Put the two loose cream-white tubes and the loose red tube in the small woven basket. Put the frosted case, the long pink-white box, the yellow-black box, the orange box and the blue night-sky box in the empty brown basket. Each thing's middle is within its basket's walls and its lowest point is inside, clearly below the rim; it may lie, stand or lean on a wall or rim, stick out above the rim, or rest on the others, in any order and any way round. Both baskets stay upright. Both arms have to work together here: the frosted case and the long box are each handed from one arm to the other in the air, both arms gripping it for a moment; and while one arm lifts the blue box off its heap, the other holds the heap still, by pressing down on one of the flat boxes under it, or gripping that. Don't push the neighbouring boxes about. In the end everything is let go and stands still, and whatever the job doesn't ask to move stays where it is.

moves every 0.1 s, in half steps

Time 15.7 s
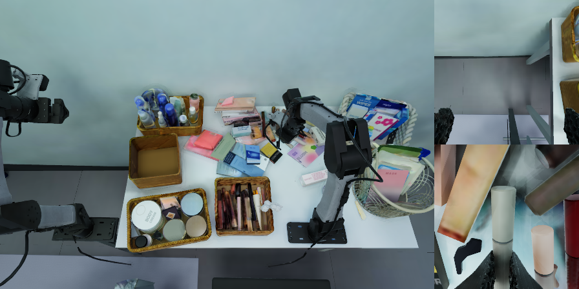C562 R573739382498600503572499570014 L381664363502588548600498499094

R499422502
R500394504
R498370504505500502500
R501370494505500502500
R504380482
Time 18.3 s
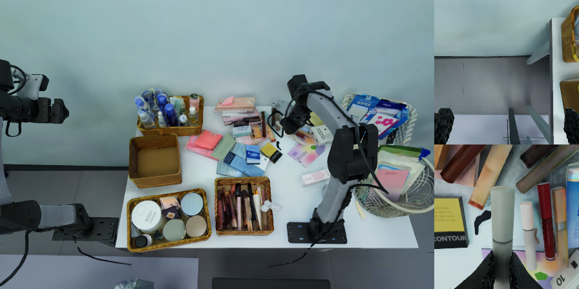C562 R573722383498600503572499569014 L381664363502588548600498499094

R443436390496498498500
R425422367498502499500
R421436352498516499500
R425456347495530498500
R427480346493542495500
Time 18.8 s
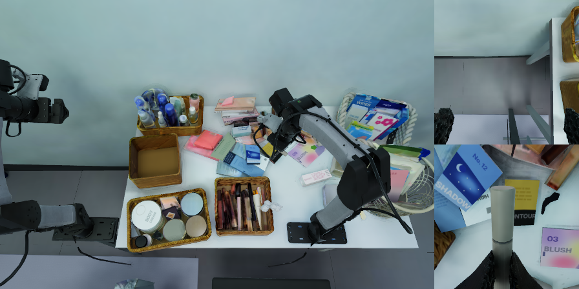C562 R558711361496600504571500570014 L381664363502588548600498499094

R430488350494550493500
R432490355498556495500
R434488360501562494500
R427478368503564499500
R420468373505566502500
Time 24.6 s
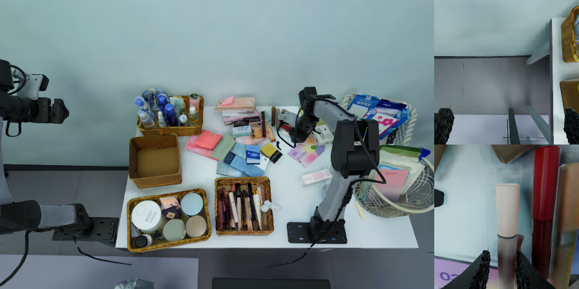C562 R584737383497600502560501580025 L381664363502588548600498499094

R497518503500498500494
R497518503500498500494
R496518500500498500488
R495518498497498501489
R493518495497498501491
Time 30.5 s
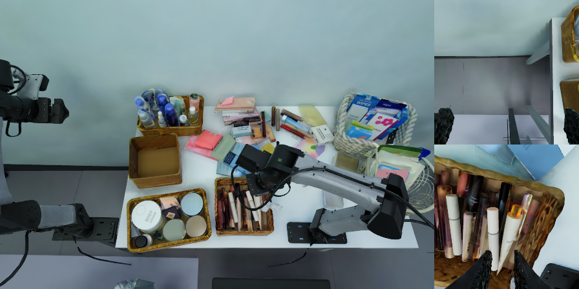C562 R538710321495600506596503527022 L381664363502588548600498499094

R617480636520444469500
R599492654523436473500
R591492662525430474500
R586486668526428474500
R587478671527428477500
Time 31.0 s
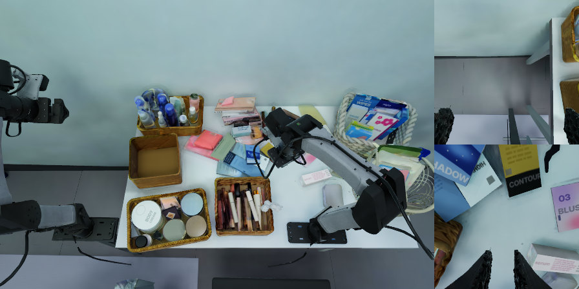C562 R562712351509599513584486552022 L381664363502588548600498499094

R589472672528428475500
R591472671528430475500
R591472673529430473500
R572492660526438476500
R553510648525446478500
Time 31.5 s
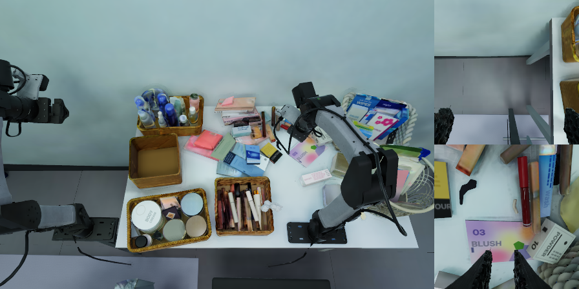C562 R580712377513596524564474573022 L381664363502588548600498499094

R522532614521460483500
R503538593518474488500
R499528556514488493500
R503524523509500495500
R505508509506502496500
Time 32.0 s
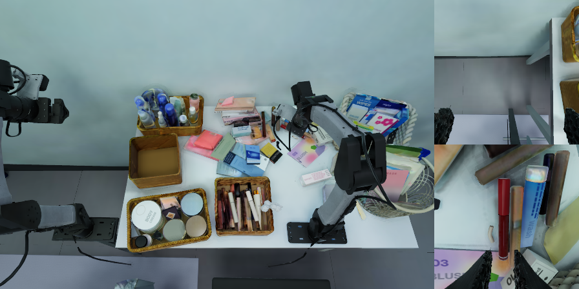C562 R582723389513595528551469581022 L381664363502588548600498499094

R506500507506502496500
R505492513508502497500
R505490513506502496500
R505492509506502496500
R505492509506502496500
R505492509506502496500
R505492509506502496500
R507492509506502496500
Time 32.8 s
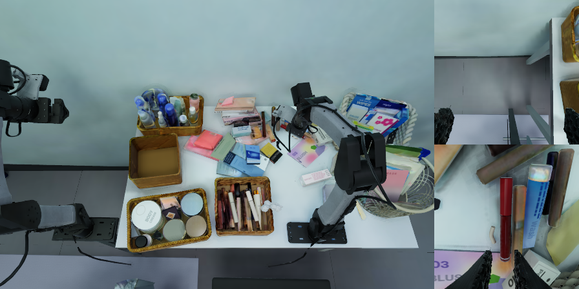C562 R582724389513595528551469580022 L381664363502588548600498499094

R505492509506502496500
R505492509506502496500
R504492506
R504492506
R504492506
R502492505
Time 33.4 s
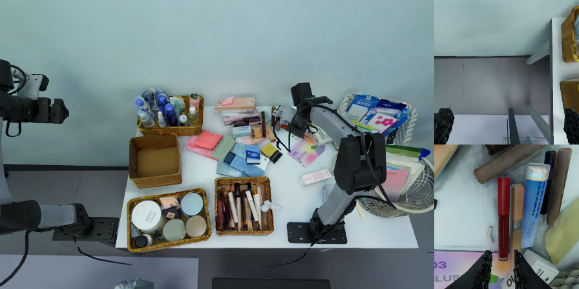C562 R582724389514595529551468580022 L381664363502588548600498499094

R502492505
R502492505
R502492505
R502492505
R500492504
R500492504
R504518511503496499500
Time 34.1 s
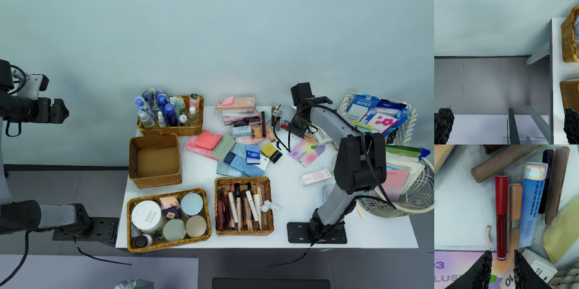C562 R583724389515594530551467580022 L381664363502588548600498499094

R507544514502492496500
R506560516502490496500
R506564516501492498500
R507546518503494499500
R504530521504496500500
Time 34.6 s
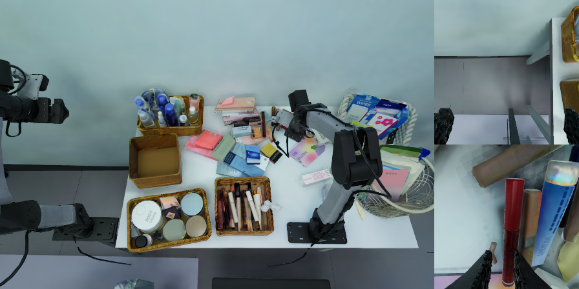C562 R583734390515595529548468581022 L381664363502588548600498499094

R501522518506500501500
R500522511505506502500
R489506504507502503500
R478488506509500504500
R479484504509498504500
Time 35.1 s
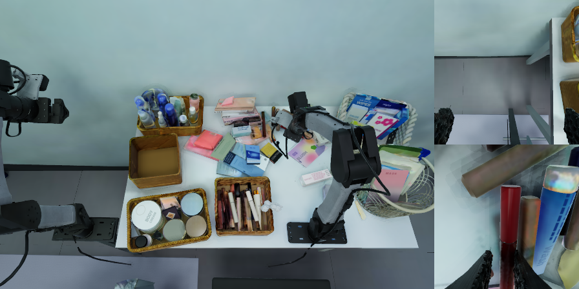C562 R583736391515594531549465580022 L381664363502588548600498499094

R482484501507498503500
R494498499503500503494
R503514497497504503494
R504514495497504503489
R501514494495502502490
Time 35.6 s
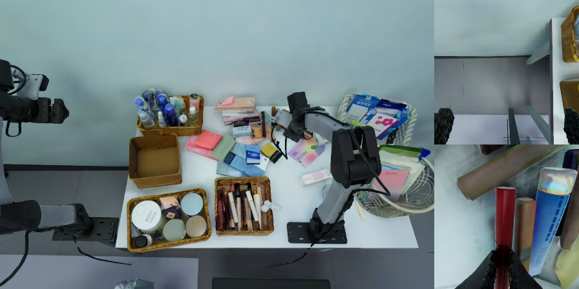C562 R583736392516593534549463579013 L381664363502588548600498499094

R498514490495502502492
R498514490494502504493
R498514490494500504495
R498514490494500504495
R497472492496500505504
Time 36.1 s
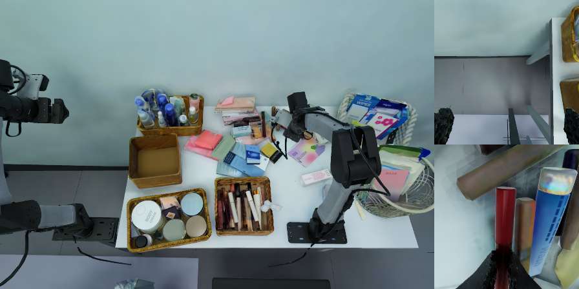C562 R583736392516593534549463579012 L381664363502588548600498499094

R496428494498500504500
R497400492
R496374494
R496372494504500506500
R498386488
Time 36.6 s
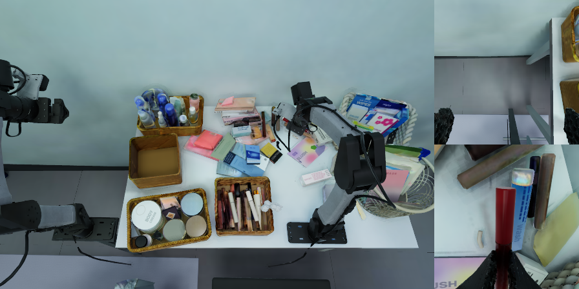C562 R583721393516593534549463579012 L381664363502588548600498499094

R498426484
R499456482
R500494485495500502500
R500518496495500502500
R498516499
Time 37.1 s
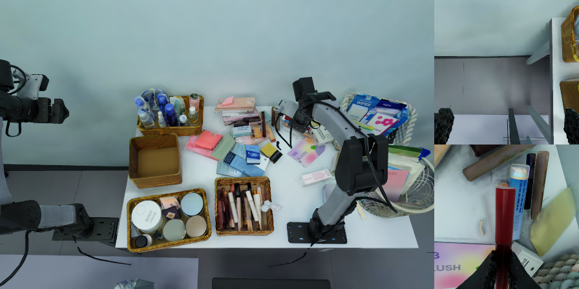C562 R583718391516594531549465580012 L381664363502588548600498499094

R498514499
R497508501
R497506503
R497504503
R497504503
R497504503
R497504503
R497504503
R497504503
R497504503
R497504503
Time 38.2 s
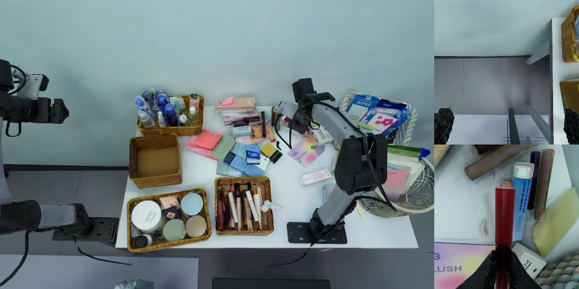C562 R583719391516594530549466580012 L381664363502588548600498499094

R498502504
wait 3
R480478465497498501500
R460454426495494498500
R437440383494500499500
R420424354495506502500
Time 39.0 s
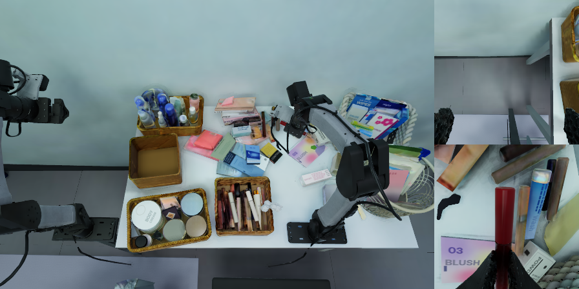C562 R576716383514594530547467582012 L381664363502588548600498499094

R411440333488526512500
R413466320479542519500
R422490313472558518500
R427498311470566518500
R433494314471574516500
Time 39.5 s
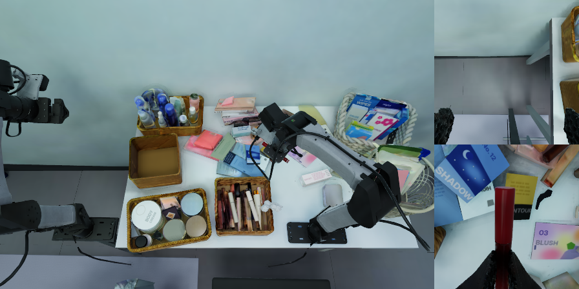C562 R556711356508597521563479575012 L381664363502588548600498499094

R435490319474578515500
R438490322475580513500
R441492324475580513500
R449502336476576509500
R453512348479572508500
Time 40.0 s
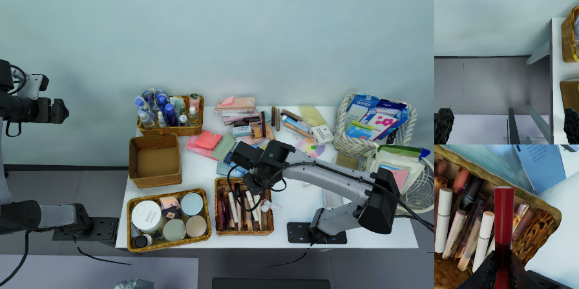C562 R537712321501600504589497546012 L381664363502588548600498499094

R455550389485556504500
R448584423491540505500
R463592471503528503500
R476582500513518501500
R484542511514510504500
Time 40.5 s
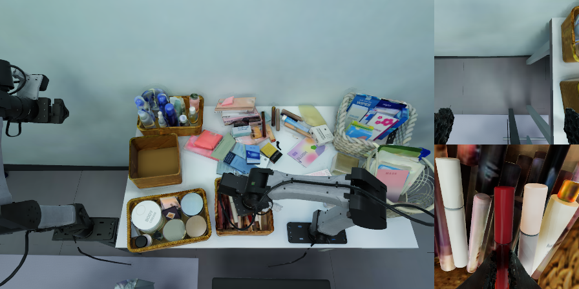C562 R531727309502600500596498527012 L381664363502588548600498499094

R490514513514504504500
R498500514510504502514
R508500517509504500510
R516450518509500500506
R527400518509494500500
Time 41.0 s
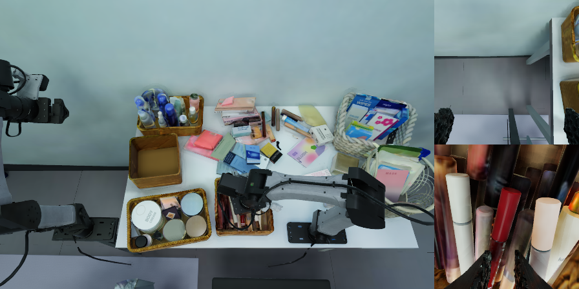C562 R529727310498600502597501525023 L381664363502588548600498499094

R557364536510510498539
R584348548511526496539
R625400553508554486521 L517508501502492501478
R648450547504576480500 L534516502504484502478
R661494535500586474500 L583536499498482495488
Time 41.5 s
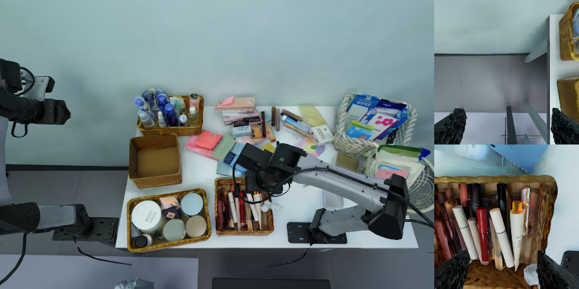C562 R537707321494600507600506501061 L384666362502588547600498500073

R667516527499590471500 L616544500497480488500
R661514526500588474500 L637560507489476484500
R648502532503588477500 L642574514483472484500
R635492535505586483500 L645578517481468483500
R632492533505584483500 L647580518482468481500
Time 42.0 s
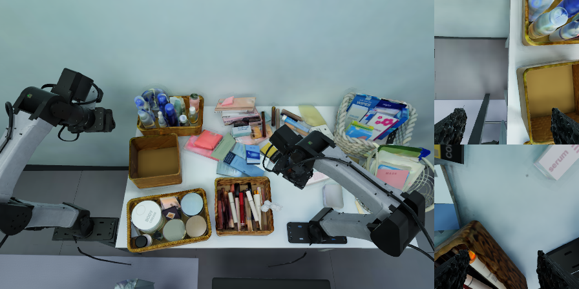C562 R563710331505600506582499443061 L414679361509593535600490502073

R621482553514584489500 L656574507480470476500
R611470575522584494500 L664568499478474471500
R604496563519576491500 L646544505485476469500
R597522553512570488500 L630520513491480470500
R570556509505546489500 L582496516499482478500
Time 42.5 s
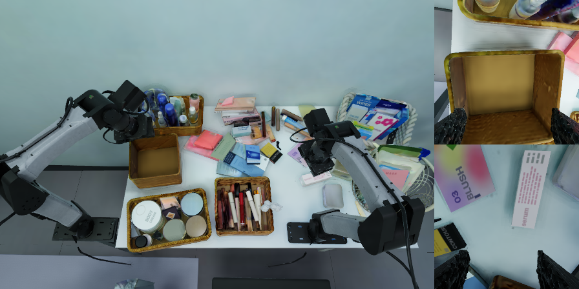C562 R584710344511599509539504408061 L442693360517596523597480513073

R552582470500526489500 L549484517504488482500
R529558464502510490500 L519488506501496492500
R517518486508504492500 L504496495497504501500
R515496506508504492500 L502498495
R514500502500502491500 L502498496
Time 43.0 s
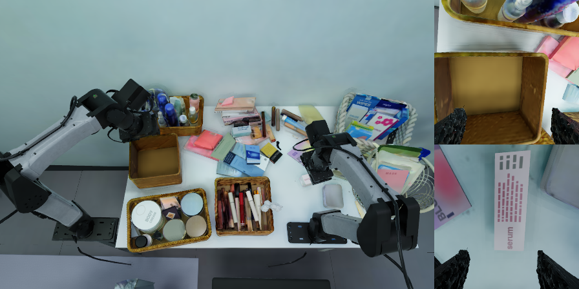C562 R589721340513599505529501404061 L447692361521595524595475517073

R515500496496502489500 L502498496
R515500491496502489500 L502498496
R514496493498502490500 L502498496
R514494493500500491500 L502498495
R514494493500500491500 L502498495
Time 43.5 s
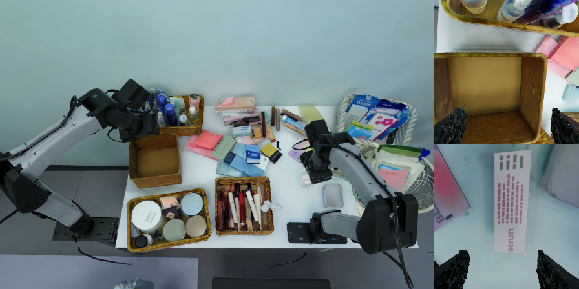C562 R589722340513599503528500404061 L447691361521595524595475517073

R514494493500500491500 L500500496
R515494491500500491500 L501502494
R515494491500500491500 L501502494
R515494491498500490500 L501502494
R515494491498500490500 L501502494
R515494491498500490500 L501502494
R516494489498500490500 L500502496
R515494491498500490500 L500502496
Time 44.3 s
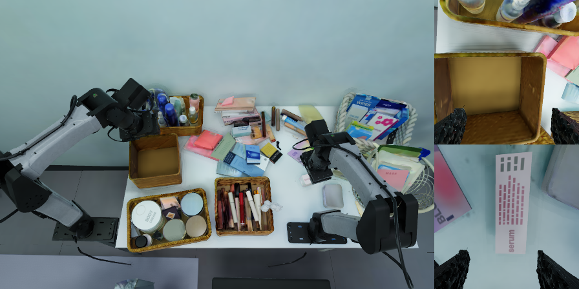C562 R589722340514599504528500404061 L447691361521595524596475516073

R513494490499500493500 L500500496
R511494490499500493500
R511494490499500493500
R511494490499500493500
R511494490498500495500
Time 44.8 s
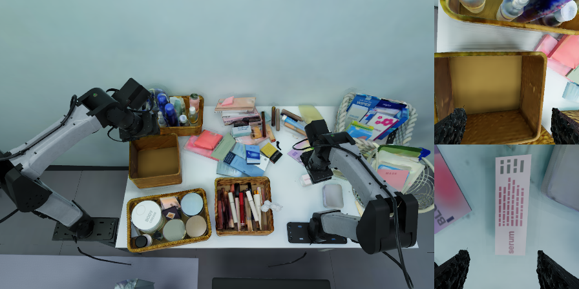C562 R589722341514599504528500404061 L447691361521595523596476515073

R511494490498500495500
R508494491
R508494491
R508494491
R509522493500496496500 L499500502
R512548498500492496500 L500498504
R514566497500492496500
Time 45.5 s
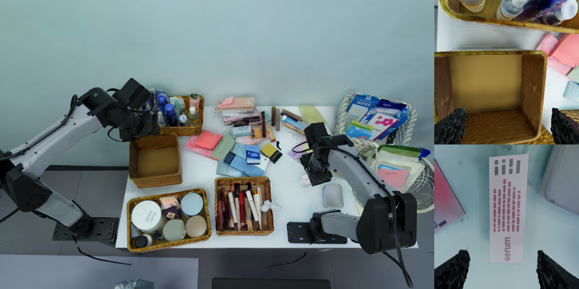C562 R590727339515599503528499404061 L447691361520595523596476515073

R515568505502492496500
R510552511503494497500
R508540512505494498500
R505530513505498498500
R507528509505502498500
